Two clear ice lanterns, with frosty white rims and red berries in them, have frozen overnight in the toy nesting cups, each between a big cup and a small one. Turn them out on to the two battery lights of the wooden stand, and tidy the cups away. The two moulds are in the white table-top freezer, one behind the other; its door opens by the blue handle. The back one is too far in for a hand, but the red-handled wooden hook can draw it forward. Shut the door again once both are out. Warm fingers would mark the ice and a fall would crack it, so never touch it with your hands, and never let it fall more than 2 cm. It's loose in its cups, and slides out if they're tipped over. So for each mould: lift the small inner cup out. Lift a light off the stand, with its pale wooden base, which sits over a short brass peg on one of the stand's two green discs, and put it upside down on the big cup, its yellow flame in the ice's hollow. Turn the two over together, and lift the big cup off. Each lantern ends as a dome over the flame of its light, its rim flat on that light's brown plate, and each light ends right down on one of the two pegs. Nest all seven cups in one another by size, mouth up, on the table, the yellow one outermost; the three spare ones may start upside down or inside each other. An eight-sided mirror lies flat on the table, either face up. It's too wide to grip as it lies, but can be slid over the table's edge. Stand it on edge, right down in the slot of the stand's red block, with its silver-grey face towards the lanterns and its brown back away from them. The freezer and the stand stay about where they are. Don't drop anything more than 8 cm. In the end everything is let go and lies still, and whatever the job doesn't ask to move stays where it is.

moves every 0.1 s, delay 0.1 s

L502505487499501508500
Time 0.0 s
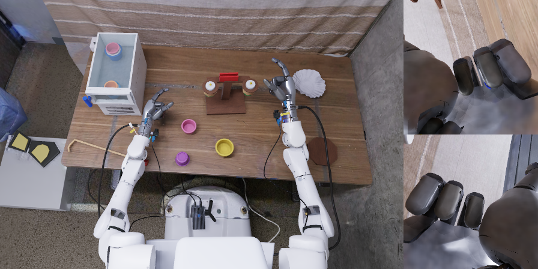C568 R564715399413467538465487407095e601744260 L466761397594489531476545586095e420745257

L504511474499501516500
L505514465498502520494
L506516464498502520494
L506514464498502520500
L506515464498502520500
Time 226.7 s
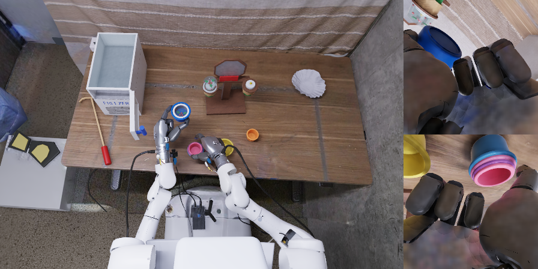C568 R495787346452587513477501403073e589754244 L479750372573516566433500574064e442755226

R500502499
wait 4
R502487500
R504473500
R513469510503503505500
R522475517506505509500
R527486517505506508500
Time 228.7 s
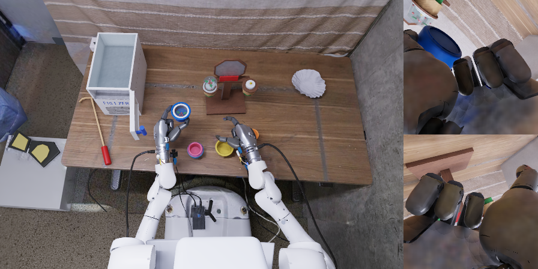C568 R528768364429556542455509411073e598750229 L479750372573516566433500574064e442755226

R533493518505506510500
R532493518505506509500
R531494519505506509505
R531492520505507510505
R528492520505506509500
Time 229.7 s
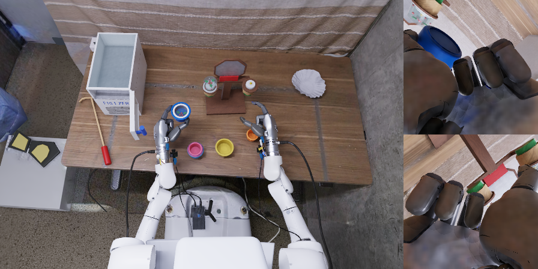C568 R555760383425519564436505424077e593752236 L479750372573516566433500574064e442755226

R518491526506505509500
R511495516503503505500
R507496513502503504500
R506494514502503505500
R505494514502502505500
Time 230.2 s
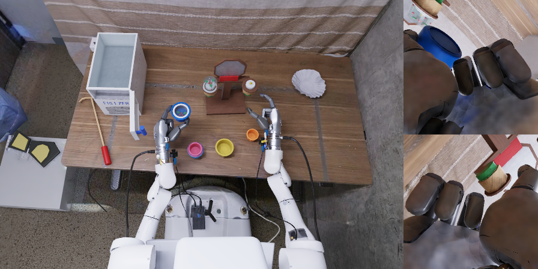C568 R561758391428508569431502428077e589753243 L479750372573516566433500574064e442755226

R504495512503502504500
R503496510502502503500
R502497509501501503500
R502496508502501503500
R502496508502501502500
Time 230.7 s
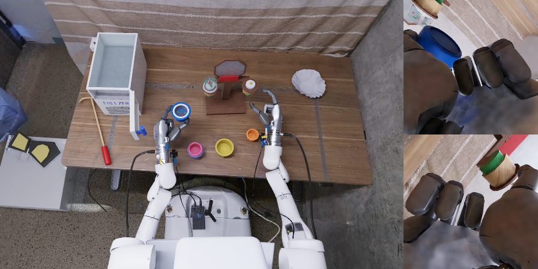C568 R563757394430502571429501430077e587753248 L479750372573516566433500574064e442755226

R501497508501501502500
R501497506
R499497503
R499498501
R499498501
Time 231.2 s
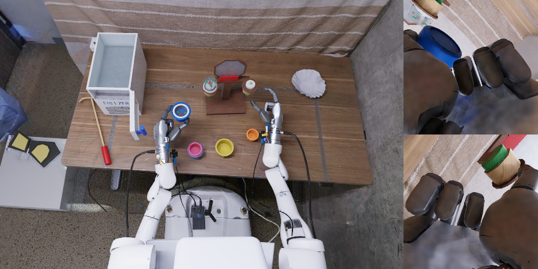C568 R564756396430501572428501430077e585753251 L479750372573516566433500574064e442755226

R499498501
R499498501
R499498501
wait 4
R491500507
R485501512500500501500
R485501511
R489501509
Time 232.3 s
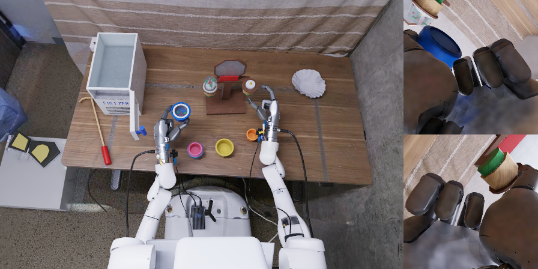C568 R559756400430500572428500430077e583753254 L479750372573516566433500574064e442755226

R490501508
R491501508
R493501506
R495501505
R495501505
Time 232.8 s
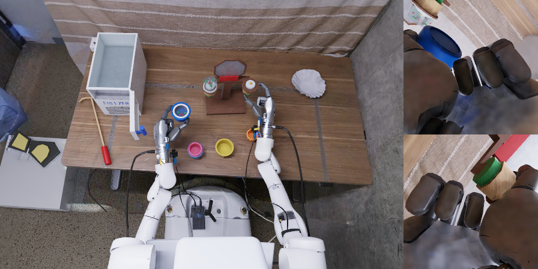C568 R555756404430500572428500430077e581752258 L479750372573516566433500574064e442755226

R495501505
R495500505
R497501504
R499501502
hold
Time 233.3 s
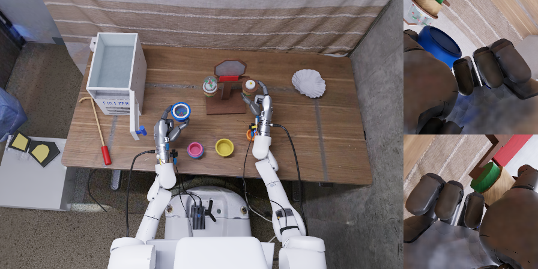C568 R554756405430500572428500430077e579752260 L479750372573516566433500574064e442755226

R501500500500500501460
R501500500500500501460
R500501500500500500482
R500501499500500500487
R500501499500500500487
